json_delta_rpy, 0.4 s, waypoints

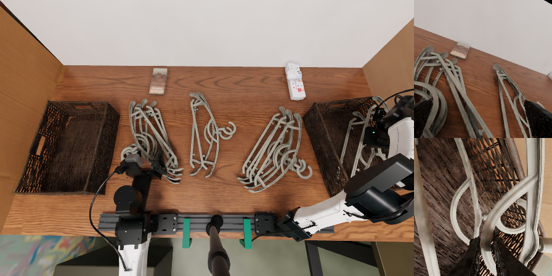R 282 -603 144, -6 -55 -83, -35 -77 53, 11. L 241 238 170, 99 -7 -14, -1 -93 36, 89. Camera 61 31 791, 36 1 -93, 1 -100 -1

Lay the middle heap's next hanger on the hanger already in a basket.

{"right": {"position": {"x": 0.0, "y": 4.0, "z": -32.0}, "rotation": {"roll": 2.6, "pitch": 3.4, "yaw": 0.2}, "grip": 0.00}, "left": {"position": {"x": 0.0, "y": 0.0, "z": 0.4}, "rotation": {"roll": 0.0, "pitch": -0.1, "yaw": 0.0}}}
